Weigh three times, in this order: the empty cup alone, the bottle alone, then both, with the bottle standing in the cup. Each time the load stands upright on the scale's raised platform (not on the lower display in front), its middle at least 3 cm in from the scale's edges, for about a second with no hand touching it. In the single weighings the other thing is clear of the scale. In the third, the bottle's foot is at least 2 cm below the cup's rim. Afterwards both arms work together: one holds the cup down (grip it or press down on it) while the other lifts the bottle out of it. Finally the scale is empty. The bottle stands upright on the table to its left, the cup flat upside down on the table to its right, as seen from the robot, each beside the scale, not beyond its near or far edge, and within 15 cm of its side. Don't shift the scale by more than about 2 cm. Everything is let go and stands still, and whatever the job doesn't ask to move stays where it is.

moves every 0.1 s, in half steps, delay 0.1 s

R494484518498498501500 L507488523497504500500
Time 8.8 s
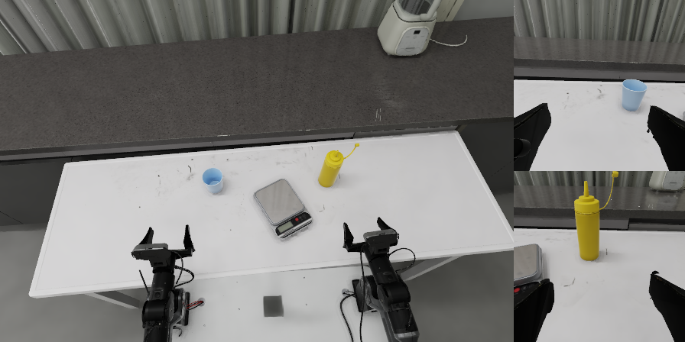C560 R579722333490527596599496512100 L432713327494516599600500506100

R486468536497496503500 L512476545492508499500
R480454557500494503500 L521470568493512501500
R476434570507494502500 L527460582497512500500
R481426561514496501500 L522464563503510500500
R480428566515496503500 L523476564503508500500
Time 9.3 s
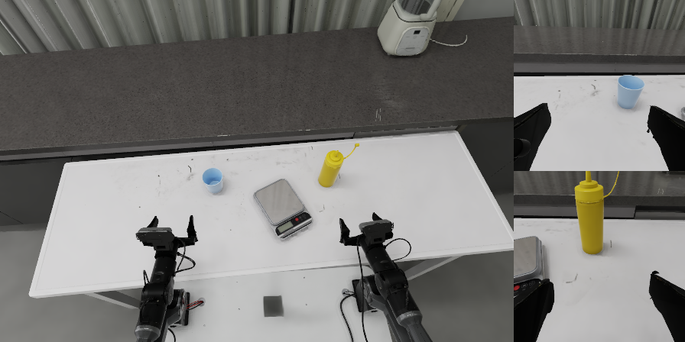C560 R576723338488537592599497514100 L435713337499525597600500500100

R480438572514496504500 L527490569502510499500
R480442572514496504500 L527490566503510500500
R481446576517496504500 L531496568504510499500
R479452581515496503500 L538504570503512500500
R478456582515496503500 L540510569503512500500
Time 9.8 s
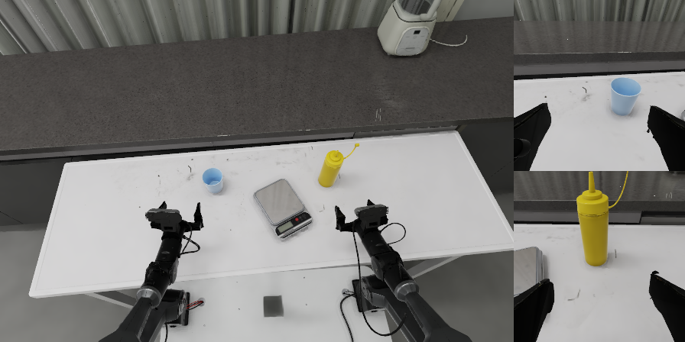C560 R573722348486539591599499516100 L439716349505531595600501495100

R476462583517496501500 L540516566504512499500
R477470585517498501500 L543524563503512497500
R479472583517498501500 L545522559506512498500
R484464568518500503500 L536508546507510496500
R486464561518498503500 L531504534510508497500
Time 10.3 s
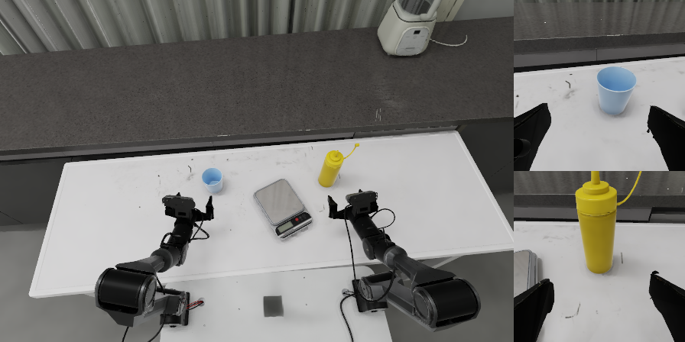C560 R570727359485543589598500517100 L446727360511538592599502487100

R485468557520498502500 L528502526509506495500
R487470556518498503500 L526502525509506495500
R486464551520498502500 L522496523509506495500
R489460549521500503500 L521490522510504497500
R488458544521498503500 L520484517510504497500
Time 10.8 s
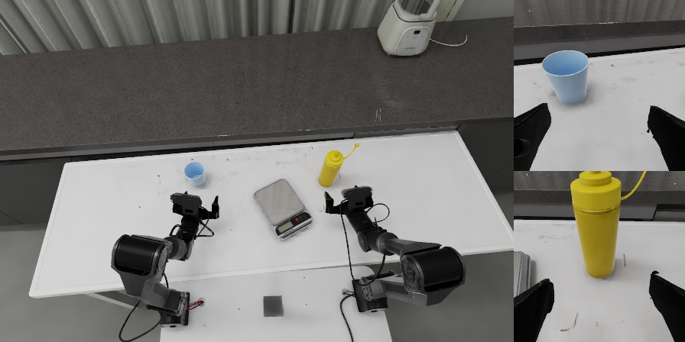C560 R569731364485544589598500517100 L450734364514540591599502484100

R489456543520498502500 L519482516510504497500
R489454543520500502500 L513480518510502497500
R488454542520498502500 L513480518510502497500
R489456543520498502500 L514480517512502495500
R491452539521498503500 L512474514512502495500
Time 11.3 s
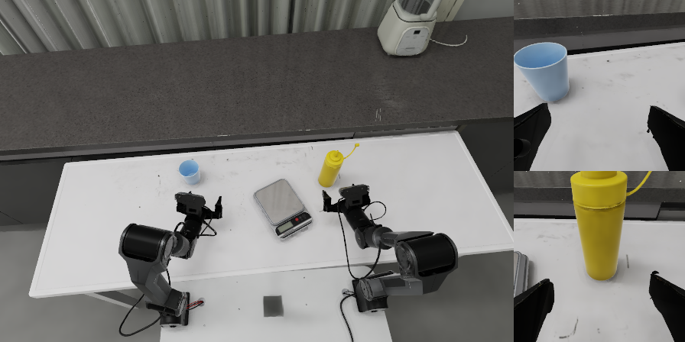C560 R568733367484544588598499518100 L452738366516541590598502481100

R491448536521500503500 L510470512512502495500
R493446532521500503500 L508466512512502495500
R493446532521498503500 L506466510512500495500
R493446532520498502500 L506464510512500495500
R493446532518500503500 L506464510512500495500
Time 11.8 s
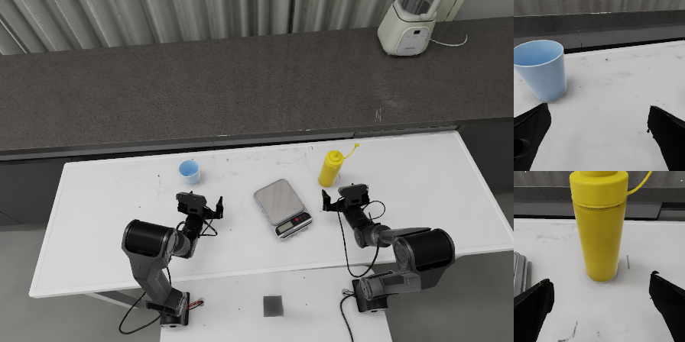C560 R568734368484544589598500518100 L453739366517541590598502481100

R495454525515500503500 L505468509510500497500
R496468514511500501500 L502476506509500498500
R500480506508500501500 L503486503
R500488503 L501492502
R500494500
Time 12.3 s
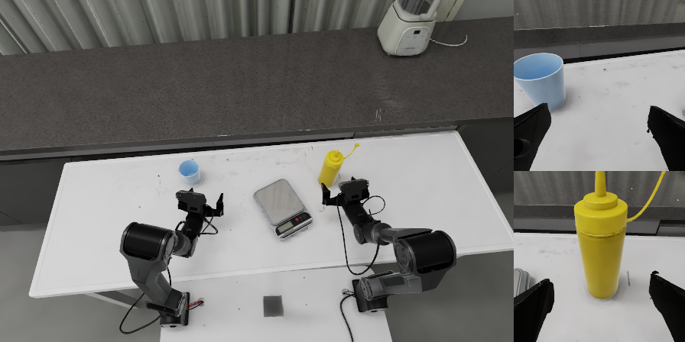C560 R567728372483537591598499518100 L454735367518536591598501480100

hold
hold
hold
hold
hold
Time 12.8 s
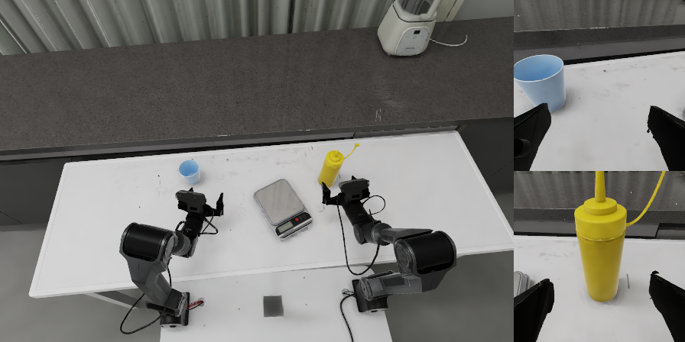C560 R567727372483536592598499518100 L454735367518536592598501481100

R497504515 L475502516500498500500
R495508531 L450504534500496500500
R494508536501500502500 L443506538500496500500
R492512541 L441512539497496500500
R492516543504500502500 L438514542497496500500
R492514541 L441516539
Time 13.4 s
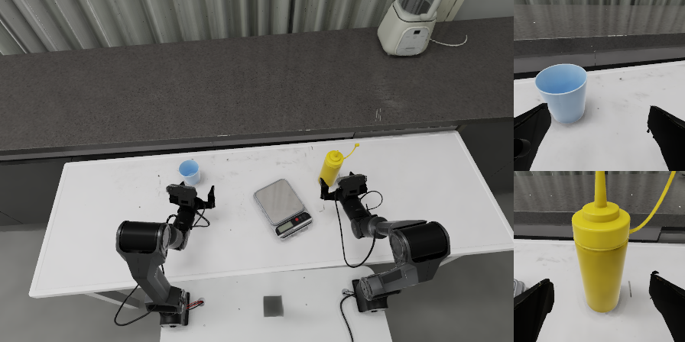C560 R566728376483535592598499518100 L446734373515534593599501484100

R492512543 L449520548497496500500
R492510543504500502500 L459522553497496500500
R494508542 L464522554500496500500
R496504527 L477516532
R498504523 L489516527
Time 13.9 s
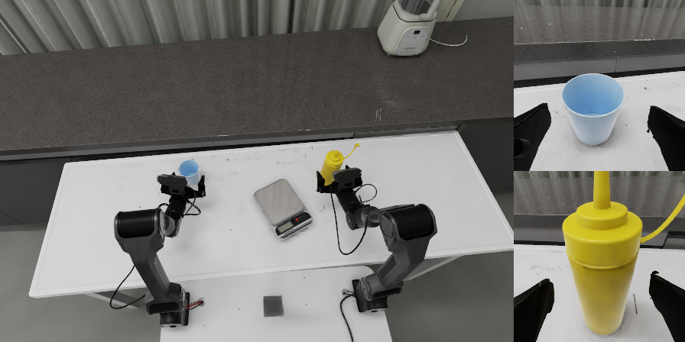C560 R564731385483532593598499518100 L435736385511532594599501488100

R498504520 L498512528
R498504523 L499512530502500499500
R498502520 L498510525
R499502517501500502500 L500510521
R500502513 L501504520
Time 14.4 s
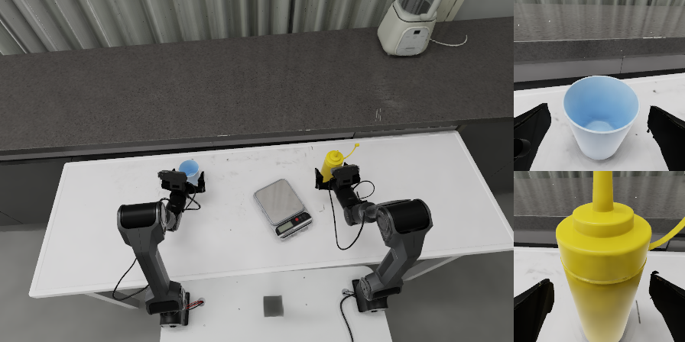C560 R564732389483532593598499518100 L435739391511532594599501488100

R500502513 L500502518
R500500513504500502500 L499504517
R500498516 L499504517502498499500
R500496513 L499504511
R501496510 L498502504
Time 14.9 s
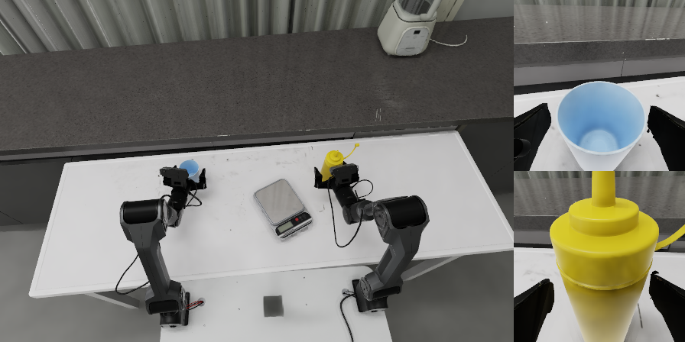C560 R563733390483531594598499518100 L435740395512531594599501488100

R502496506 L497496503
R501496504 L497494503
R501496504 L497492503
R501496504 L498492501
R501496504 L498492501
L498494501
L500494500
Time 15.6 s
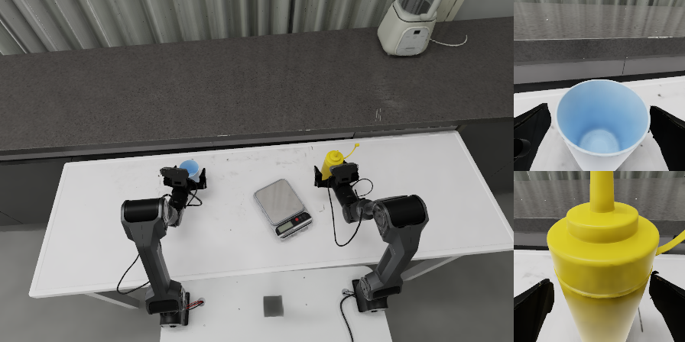C560 R563732391483530594598499518100 L435741395511531594599501488100

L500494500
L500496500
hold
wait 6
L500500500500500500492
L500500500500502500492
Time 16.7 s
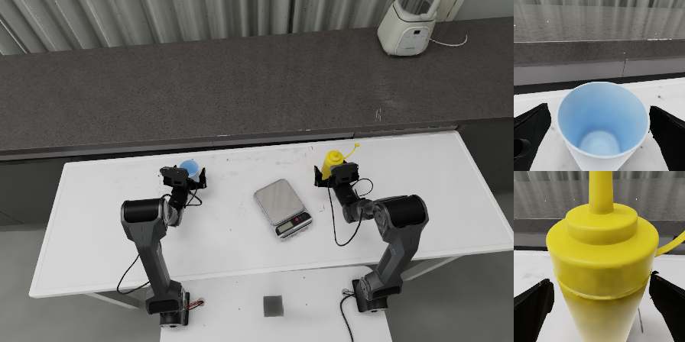C560 R563732391483530594598499518100 L435740395511531595599501488098

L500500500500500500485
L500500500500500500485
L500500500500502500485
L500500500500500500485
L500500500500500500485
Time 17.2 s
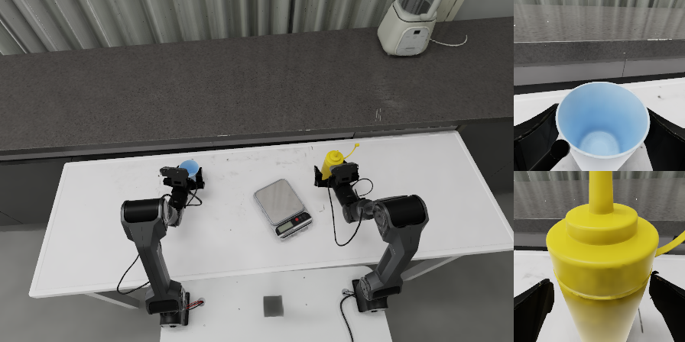C560 R563732391483530594598499518100 L435740395511531595599501488074

L500500500500502500485
L499500498500500500492
L500500500500500500492
L500472500500500500492
L500442500
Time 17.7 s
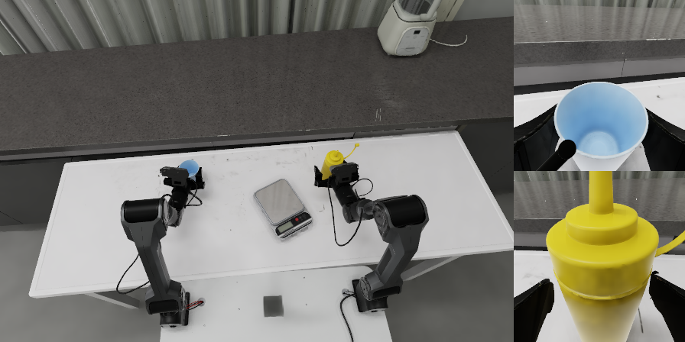C560 R563732391483530594598499518100 L435740395511531595599501488072

L500422497
L500418497
L499450498
L497480500
L496504501
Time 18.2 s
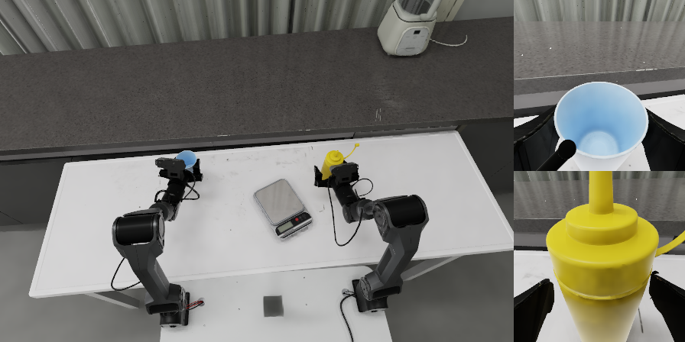C560 R563732391483530594598499518100 L436725395512529595599501487072

L496508501
L496506501
L496504501
L496504501
L496502501
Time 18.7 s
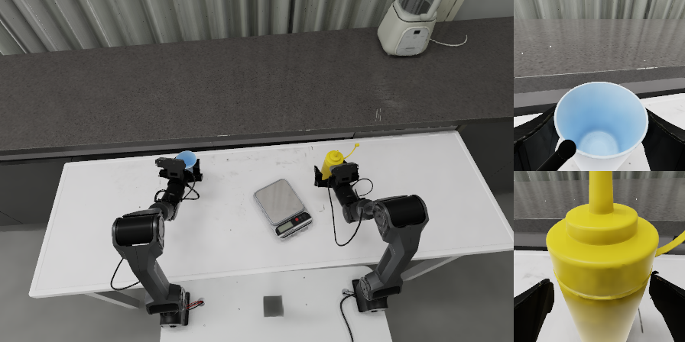C560 R563732391483530594598499518100 L436725395512530595599501488072

hold
hold
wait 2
L529500491499506498490
L558500482499512498490
L582500473500518500490
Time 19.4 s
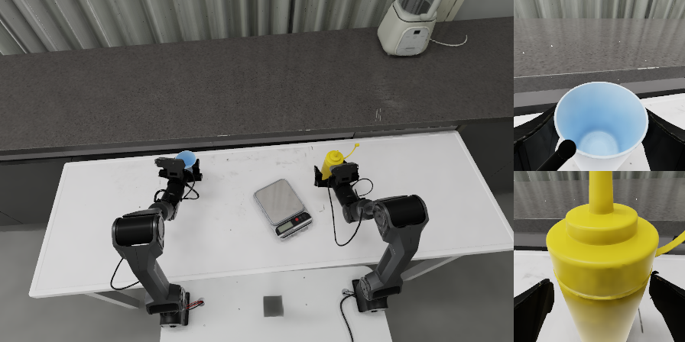C560 R563732391483530594598499518100 L436725395512530594599501487072

L567502474498514501490
L565502474500514500490
L570498472500514500490
L583500469500516500490
L565500474500512500490
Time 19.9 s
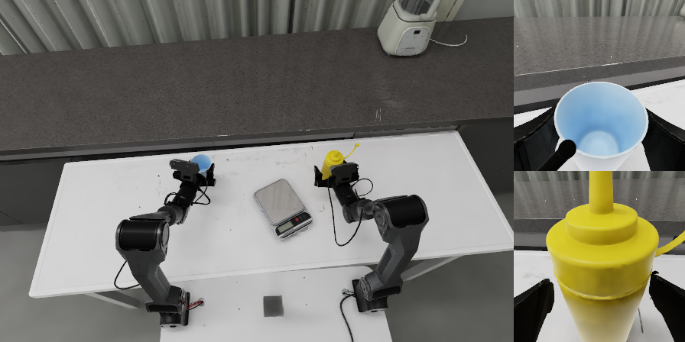C560 R563732391483530594598499518100 L449725391522531592597500477072

L562502474500512500490
L569502470500514500490
L582502467498518501490
L563504473498514501490
L563504473498512501490
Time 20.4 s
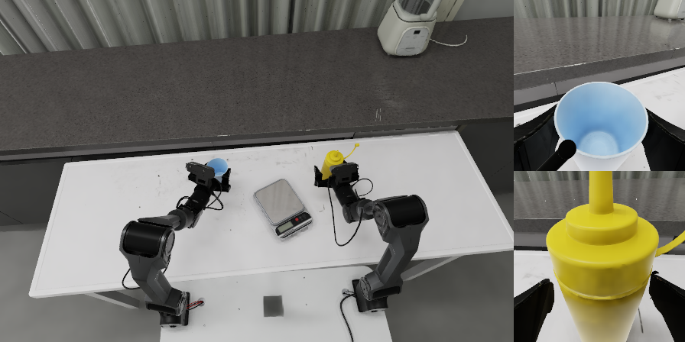C560 R563732391483530594598499518100 L466724386533530589594500465072

L569506470498514501490
L582506467500516503490
L560506472500512503490
L562504474500512503490
L569504473498514501490
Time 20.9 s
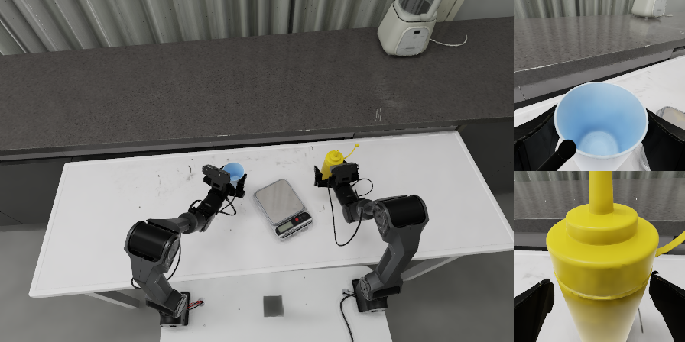C560 R563732391483530594598499518100 L479723381541530586590500457072

L583502469498518501490
L564500477501514502490
L564502477501514502490
L570504475500516503490
L585504470500518503490
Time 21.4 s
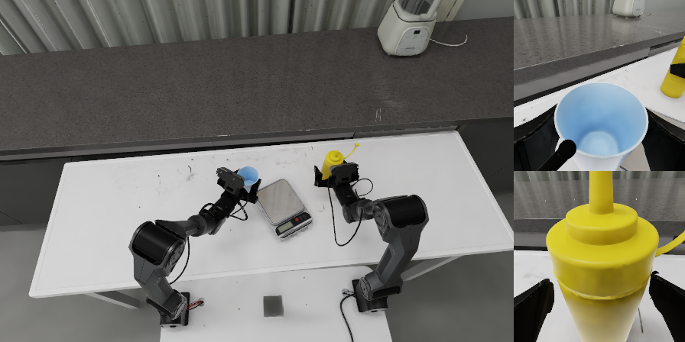C560 R563732391483530594598499518100 L493722376550530581585500448072

L564508477500514503490
L566508476500514503490
L570508475498514501490
L579506472500516503490
L566506476500514503490
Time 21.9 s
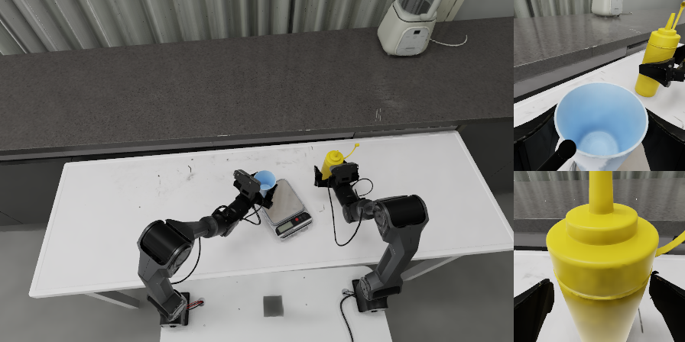C560 R563732391483530594598499518100 L507722371558530576579500439072

L550520481500512503490
L535530486500508503490
L529534488500506503490
L528524490503506500490
L523516491504506499490
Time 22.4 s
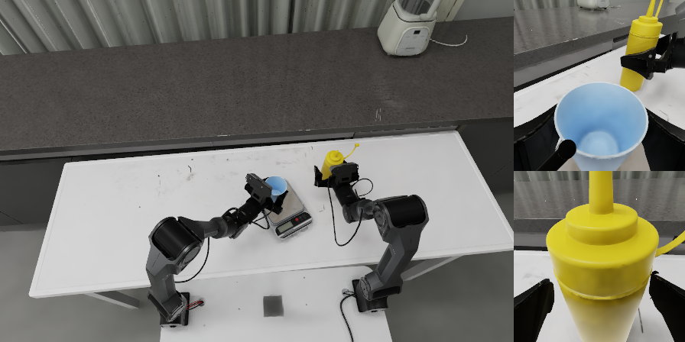C560 R563732391483530594598499518100 L515727368562532571575500434072

L520512493504504499490
L518510493
L519510492504504499490
L519510492504506499490
L516506494504504499490
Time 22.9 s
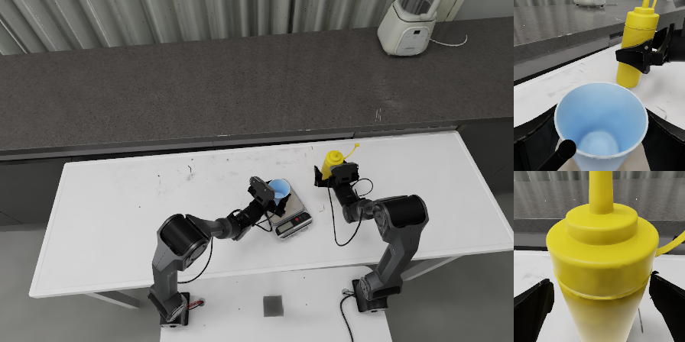C560 R563732391483530594598499518100 L518730368563532571574500433072

L512504492
L511504491
L509504492
L508504494
L508504494
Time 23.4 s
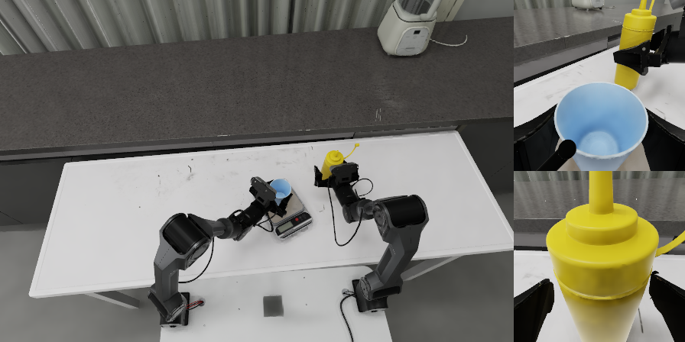C560 R563732391483530594598499518100 L519730368564531570574500433072

L505504493
L503504495
L500504497
L499504498
L499504498
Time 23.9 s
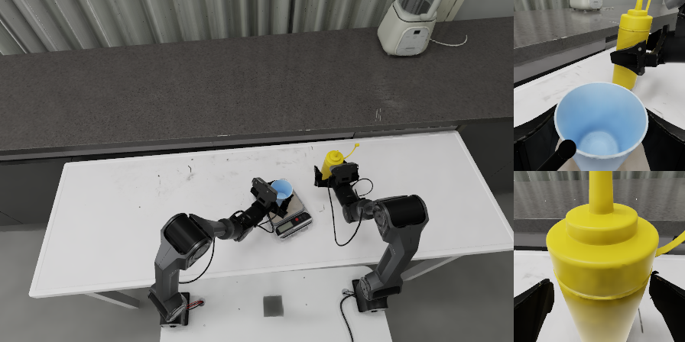C560 R563732391483530594598499518100 L520730367565530570573501432072

L499504498
L499504498
L499504498
L499504498
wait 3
L499504498498500501529
L499504498498500501529
L500500500500500500519
L500496503
L500494503
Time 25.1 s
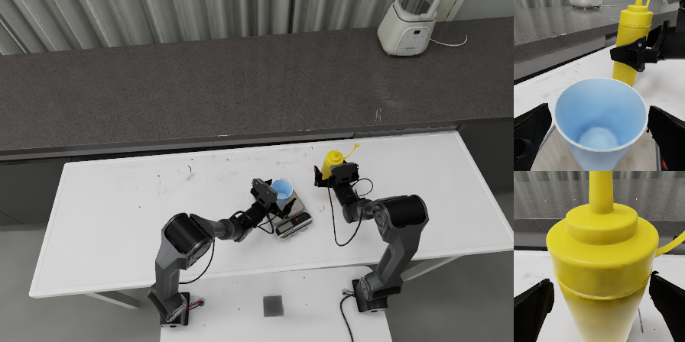C560 R563732391483530594598499518100 L520731367565531570573501432099

L500494503
L500494503
L501494502503514497500
L503494500505530496500
L503494497505542493500
L505494493506546492500
L508490494507548489500
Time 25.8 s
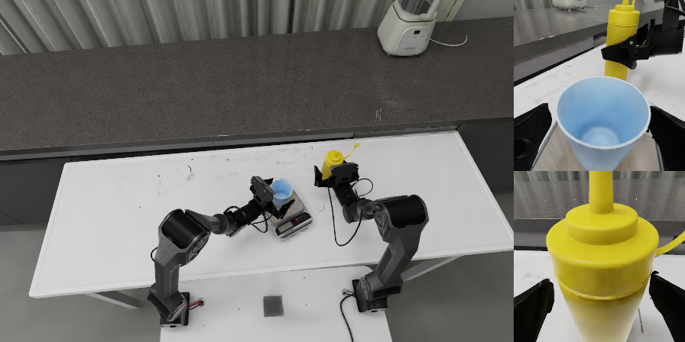C560 R563732391483530594598499518100 L520731367573530562565502424099

L508488494507548489500
L505490493504548489500
L503490495504548489500
L502492496501532492500
L499492498499514496500
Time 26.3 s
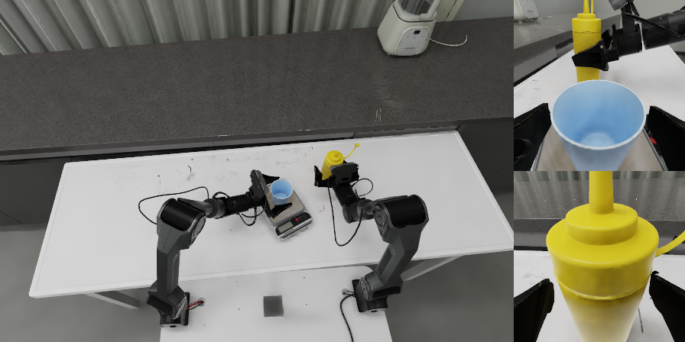C560 R563732391483530594598499518100 L521731365592522532533502406099

L498494504
L498494507
L498492510499496496500
L498492510499496496500
L498492510
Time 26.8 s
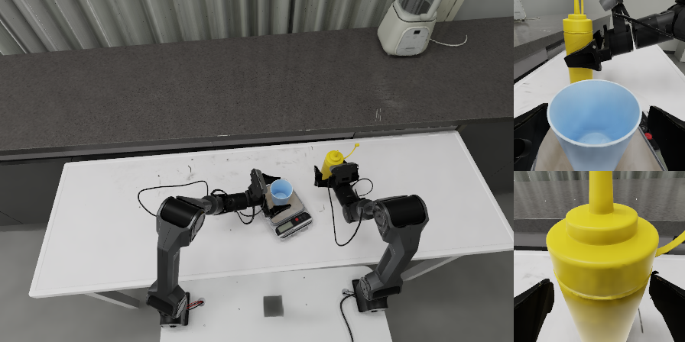C560 R563732391483530594598499518100 L521731364594522528528502404099

L498496507
L498496507
L498498504
hold
hold
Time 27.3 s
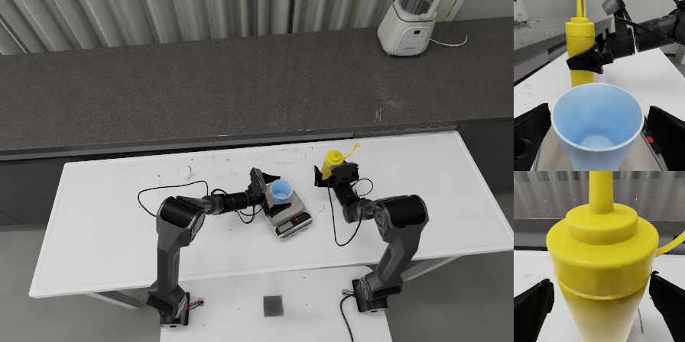C560 R563732391483530594598499518100 L521730365594521528529501404099

hold
hold
R502500499500500500492 L500502500500500500492
R500500500500500500492 L500500500500500500492
R500500500500500500485 L500500500500500500485
R500500500500500500485 L500500500500500500485
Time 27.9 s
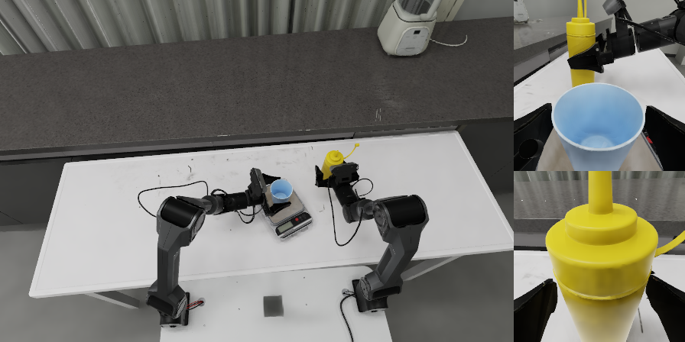C560 R563732391483530594598499518090 L521730365594520529529501404089

R500500500500500500485 L500500500500500500485
R500500500500500500485 L500500500500500500485
R500500500500500500485 L500500500500500500485
R500500500500500500485 L500500500500500500485
R500500500500500500485 L500500500500500500492
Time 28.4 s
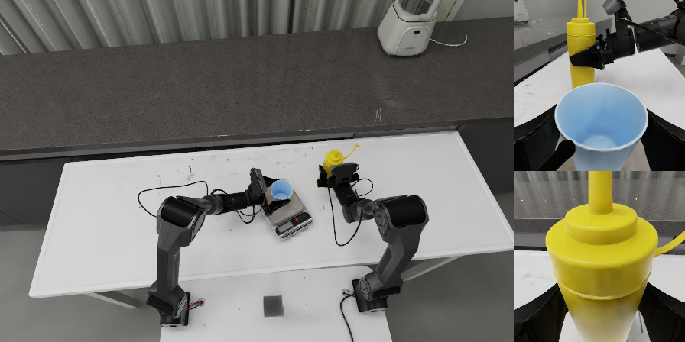C560 R563732391483530594598499518063 L521730365594520529529501404072

R500500500500500500485 L500500500500500500492
R500500500500500500492 L500500500500500500492
R500500500500500500492
R500470500500500500492 L500476500
R500442500 L499452498
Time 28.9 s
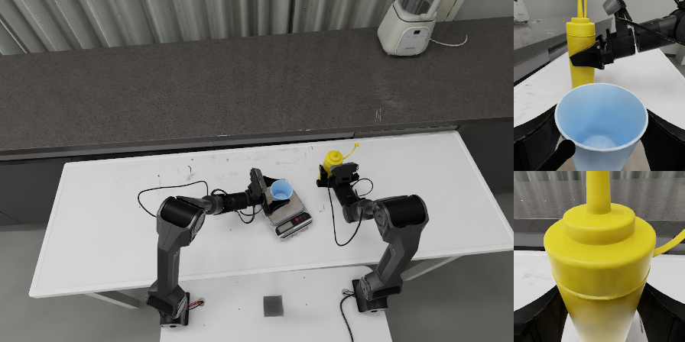C560 R563732391483530594598499518062 L521730365594520529529500404072

R500434500 L499456498
R500444500 L499470498
R502460499 L500488500
R500470497 L500494500
R502472499 L500494500
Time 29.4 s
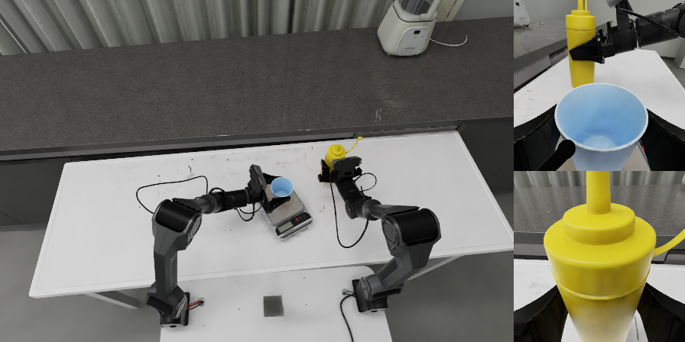C560 R563723392483531594598499518062 L521725365594520529529499404072

R500474500 L498494501
R500474500 L500496500
R500472500
R500478500
R500484500
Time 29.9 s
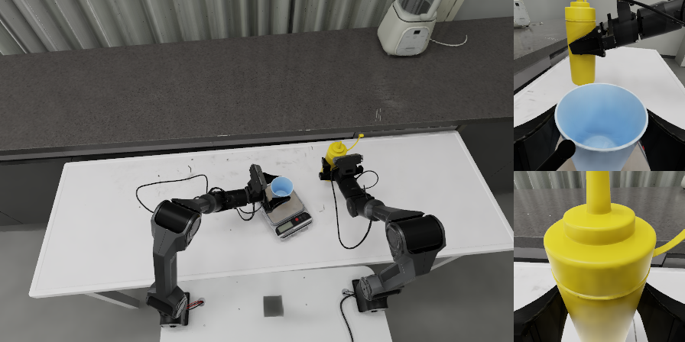C560 R563720391483531594598499518062 L521724365594520529529500404072

R500490500
R500490500
R500492500
R500494500
hold
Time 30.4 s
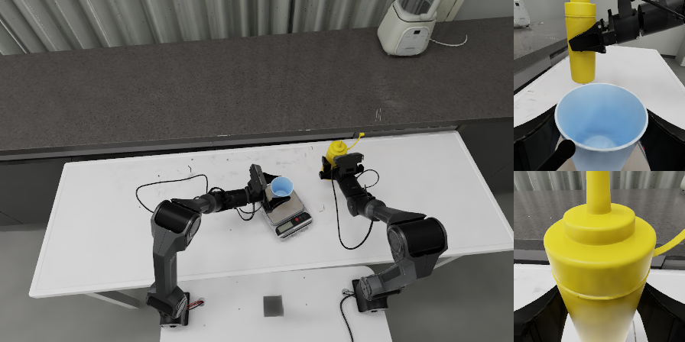C560 R563718391483531594598500518062 L521724365594520529529500404072

hold
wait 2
R473498486500488500490 L478500521500494500490
R445498473500478500490 L454500542500486500490
R435500466500472500490 L445500549500484500490
R423506458497468500490 L439500552500482500490
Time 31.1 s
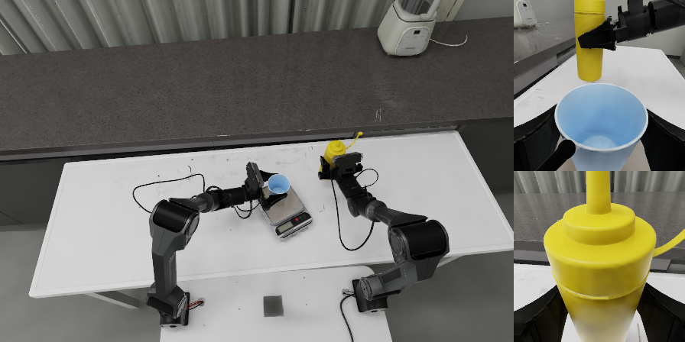C560 R560716390478529593597500523061 L517724369592520533533501406072

R419506454497466500490 L435500550500480500490
R424506457497470500490 L439500546500482500490
R424508454497468500490 L435500544500482500490
R423508453497468500490 L431500545498480501490
R428508456497470500490 L433502541498482501490
